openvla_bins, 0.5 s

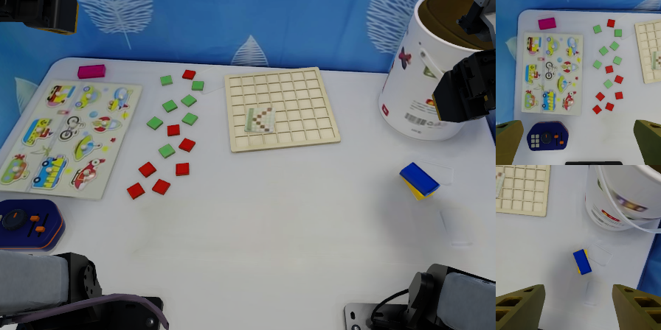R 281 -79 442, -6 17 98, 98 -19 9, 56. L -263 -164 405, 4 12 99, 100 3 -5, 94. Camera 539, -3 -55 -83

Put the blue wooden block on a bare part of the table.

133 153 170 122 108 96 152 128 128 128 128 128 128 255
